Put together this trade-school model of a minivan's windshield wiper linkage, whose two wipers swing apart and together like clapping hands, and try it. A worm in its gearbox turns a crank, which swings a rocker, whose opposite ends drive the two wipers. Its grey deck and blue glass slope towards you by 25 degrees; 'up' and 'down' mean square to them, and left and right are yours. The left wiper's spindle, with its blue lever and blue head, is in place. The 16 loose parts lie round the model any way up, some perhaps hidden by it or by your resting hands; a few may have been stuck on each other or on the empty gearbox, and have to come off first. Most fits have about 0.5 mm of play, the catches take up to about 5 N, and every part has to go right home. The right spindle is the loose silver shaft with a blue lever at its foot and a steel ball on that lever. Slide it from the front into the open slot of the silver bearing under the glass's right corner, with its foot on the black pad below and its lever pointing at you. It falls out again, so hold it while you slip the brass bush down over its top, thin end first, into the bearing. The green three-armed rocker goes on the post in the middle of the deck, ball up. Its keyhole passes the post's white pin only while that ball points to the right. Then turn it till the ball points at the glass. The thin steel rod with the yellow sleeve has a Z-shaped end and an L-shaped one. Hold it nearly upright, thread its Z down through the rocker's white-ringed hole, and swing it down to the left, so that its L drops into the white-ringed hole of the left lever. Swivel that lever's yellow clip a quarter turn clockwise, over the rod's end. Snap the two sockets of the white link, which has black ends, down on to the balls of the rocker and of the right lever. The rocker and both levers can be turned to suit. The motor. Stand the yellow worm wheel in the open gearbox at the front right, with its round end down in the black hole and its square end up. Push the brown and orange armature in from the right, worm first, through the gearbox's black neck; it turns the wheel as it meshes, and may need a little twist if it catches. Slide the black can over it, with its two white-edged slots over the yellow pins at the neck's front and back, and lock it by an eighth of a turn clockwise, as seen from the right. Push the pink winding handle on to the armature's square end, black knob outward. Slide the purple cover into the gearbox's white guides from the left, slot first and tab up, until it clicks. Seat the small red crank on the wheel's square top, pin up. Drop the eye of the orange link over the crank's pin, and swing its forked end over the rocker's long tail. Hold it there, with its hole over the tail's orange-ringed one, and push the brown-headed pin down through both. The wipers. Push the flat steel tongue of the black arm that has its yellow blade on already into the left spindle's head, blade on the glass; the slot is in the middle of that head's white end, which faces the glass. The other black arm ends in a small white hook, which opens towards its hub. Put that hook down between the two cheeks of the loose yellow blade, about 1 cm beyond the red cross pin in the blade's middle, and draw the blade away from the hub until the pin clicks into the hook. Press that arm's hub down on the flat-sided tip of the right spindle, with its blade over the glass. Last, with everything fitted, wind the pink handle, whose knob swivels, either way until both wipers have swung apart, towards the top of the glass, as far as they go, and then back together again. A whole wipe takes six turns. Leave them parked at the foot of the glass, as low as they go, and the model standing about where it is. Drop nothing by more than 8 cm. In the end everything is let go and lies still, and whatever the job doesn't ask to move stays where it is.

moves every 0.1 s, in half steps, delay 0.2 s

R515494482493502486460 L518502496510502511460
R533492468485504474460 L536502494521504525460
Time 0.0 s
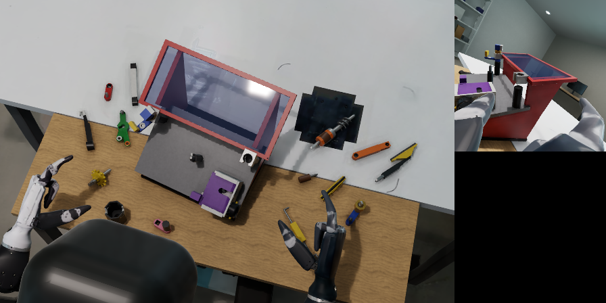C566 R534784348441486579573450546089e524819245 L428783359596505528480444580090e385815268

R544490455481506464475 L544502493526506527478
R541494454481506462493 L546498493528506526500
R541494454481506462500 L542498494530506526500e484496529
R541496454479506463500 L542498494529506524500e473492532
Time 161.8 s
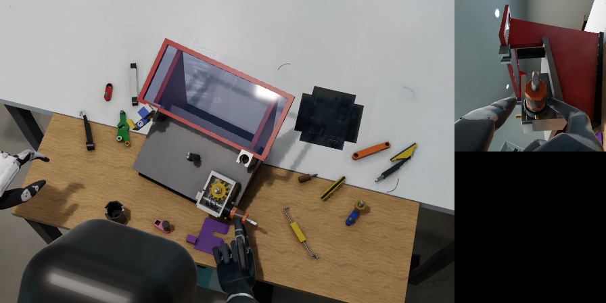C566 R504809350486466593513592536034e524819246 L413775363565568535518442579036e338729304

R497500497
hold
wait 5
R513494477501500496500 L516524499491506511523
R525488456501502491500 L533546497484512520523
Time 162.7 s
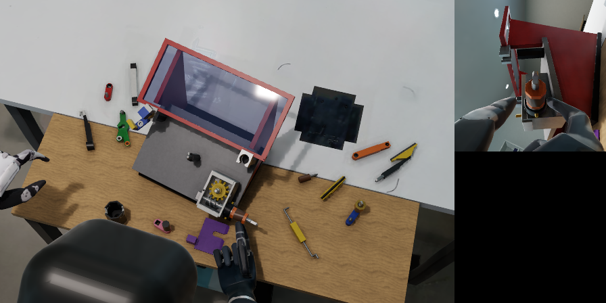C566 R505810349486466593513593535034e523819244 L413775363565568535518442579036e338731304

R535488448503504478500 L544548498484516522513
R534492452503504465500 L549546500484516522505
R535494454504504461500 L549546502484516520500
R538492455508504461500e517488444 L553544501484516520500
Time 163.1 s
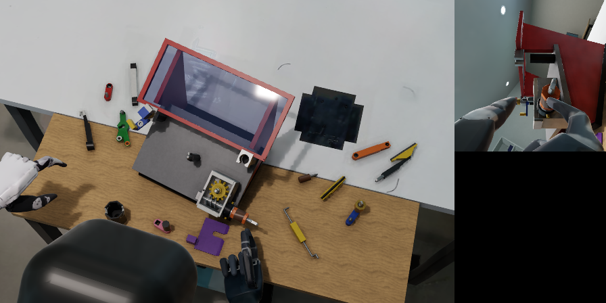C566 R508806342484464592523589539034e525818239 L418786361554582520533458584056e338736305

R526498470505502477500e503492459 L535518505493510511500
R521504474503500478500 L531520511495514510500
R512502485503498484500 L520518508496510508500
R510506492500498494500 L513504508e508504518
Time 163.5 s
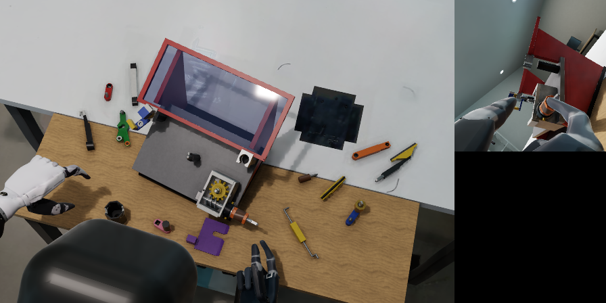C566 R514803336478464591544580542034e528817231 L425795360545589504547472584056e340746310

R503504497e496500495 L504496505e503492509
Re492500496
hold
hold
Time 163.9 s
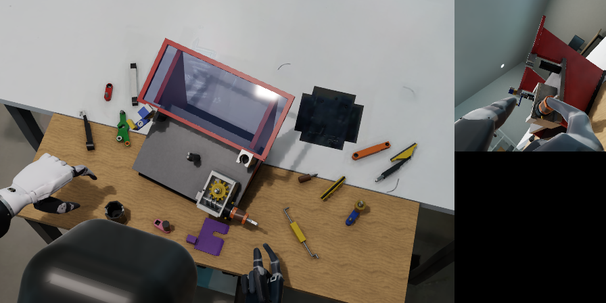C566 R516804334475465590548577543034e530816229 L427796361544590502550474583056e341748313

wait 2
R512492498503500484500 L501514502490512501500
R521486495507500470500 L501530504482526504500
R527486493509498463500 L517542507485518518500
R529486492508498461500 L541546507491508529500
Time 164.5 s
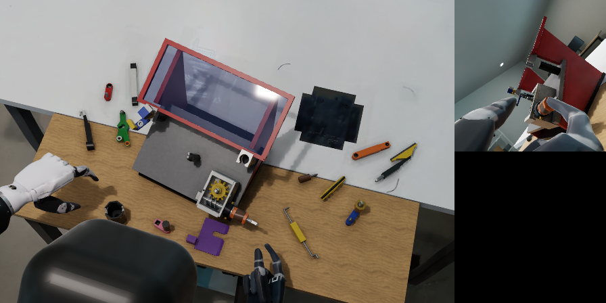C566 R517803334474465590552573544034e531816228 L428798361543590494555478580056e342748314

R521494495504498473500 L549522500494506515500
R521492495504498473500 L553516495498502511500
R528486495507498464500 L544534491495496523500
R532484493507496459500 L542550481492490509500e612754443
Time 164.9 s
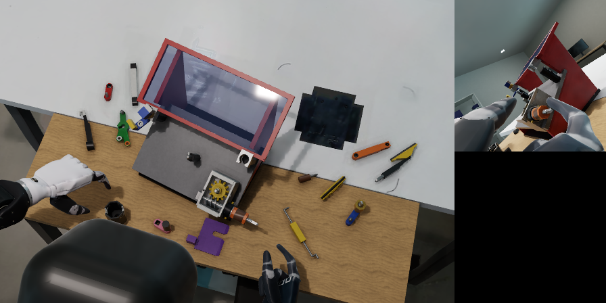C566 R521800333466467588566558547034e537814226 L432806362527595485563494577056e348759320

R533484491507496459500 L536558475490486497500
R533486491505496458500 L527536480490492491500
R533488491505496458500 L508512491e530544477
R535486490505496458500 Le528536482
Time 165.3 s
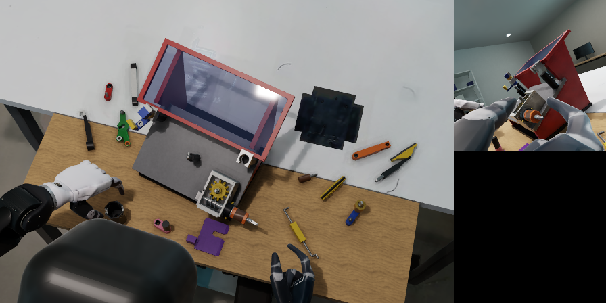C566 R526797331456472585577537552034e545810225 L438814359520596483561501579056e361792314

R535486490505496458500 L504498501
R534486488504496456500
R535486490502496457500
R535488490503498459500 Le517522488
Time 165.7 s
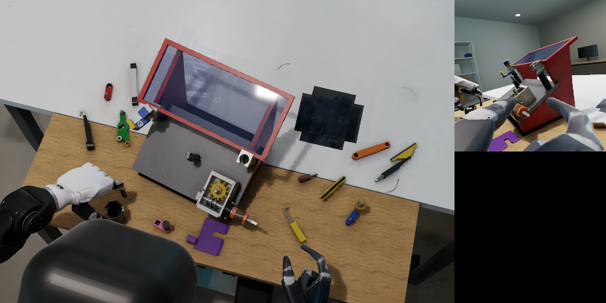C566 R532794329448482583583513555034e555805223 L439814359521596483561501579056e365797311

R533486491502496457500 Le519524487
R530488490500496458500
R533486491500496458500
R533486491498496458500
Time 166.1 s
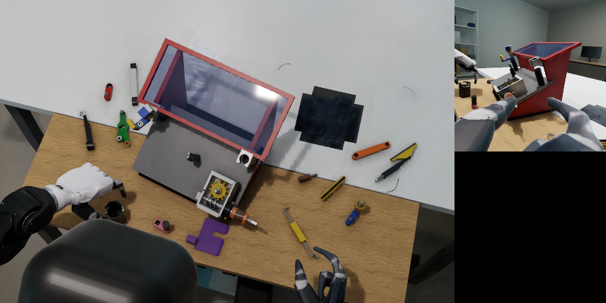C566 R537791327443495582582489556034e564798221 L439814359521596483561501579056e367799310

R535486490498498456500
R533484491498498456500
R532484489498498456500 Le511512494
R532484489496496457500 Le511512494
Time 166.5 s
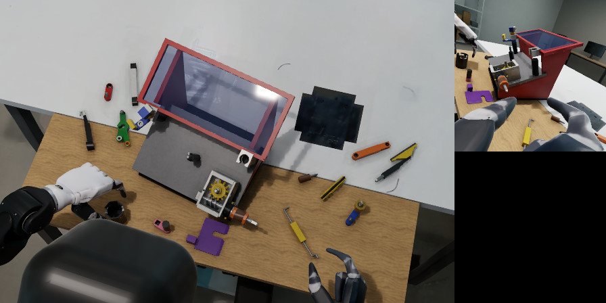C566 R543789325443511581575467558034e572789220 L439814359521596483561501579056e367799310

R533484491494498458500
R535482490493498456500
R532480489494498458500
R534478488494498458500
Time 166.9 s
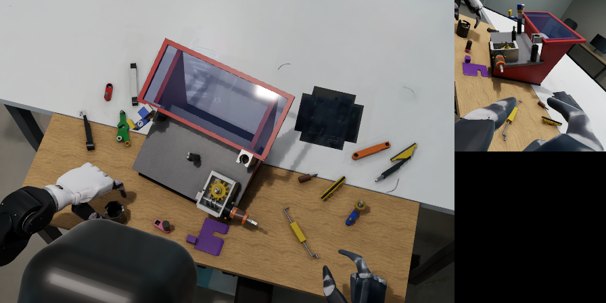C566 R549786324447529580562449560034e579779219 L439814359521596483561501579056e368801310

R533478486491500456500
R533476486490500459500
R529476486492500463500
R521482488492500471500
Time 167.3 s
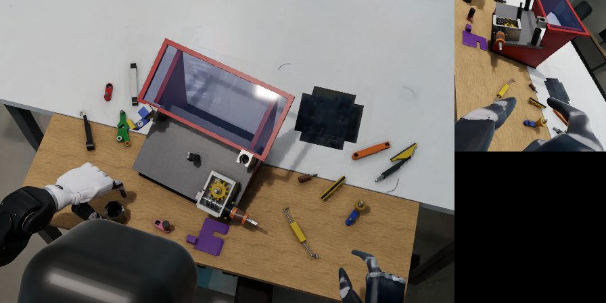C566 R555781322457545578546437562034e585767218 L439814359521596483561501579056e368801310

R517484488493500479500
R514484491494500483500
R512488492495502485500
R510488492495502487500
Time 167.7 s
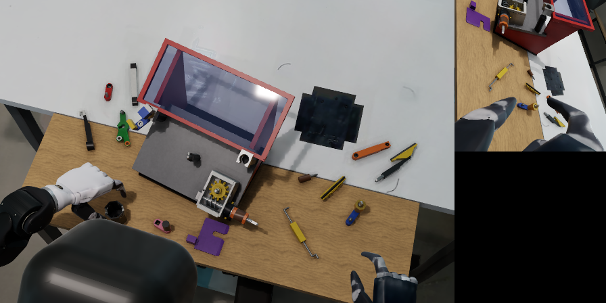C566 R558778320466555576535432565034e589756217 L439814359521596483561501579056e368801310

R510488492498500488500
R511488494497500486500
R509490495496500489500
R505492496497500492500
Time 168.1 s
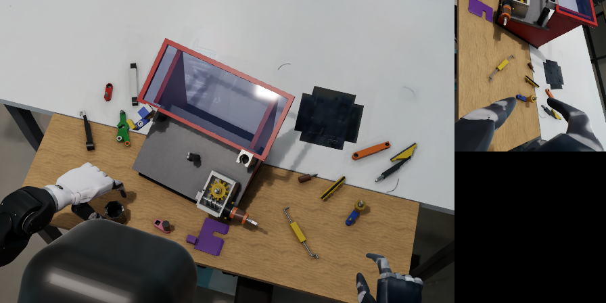C566 R560776318471559575531432566034e590750217 L439814359521596483561501579056e368801310

R504496499
hold
hold
hold
